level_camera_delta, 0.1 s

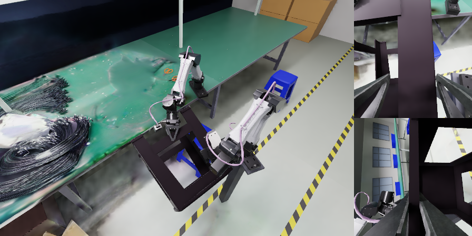R -31 742 549, 4 35 -93, -11 93 35, 12. L 156 767 511, -33 67 66, 87 -6 49, 89. Camera 895, -1 73 69, 100 1 0

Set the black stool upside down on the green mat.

R501489500496498501488 L516470486499498491501
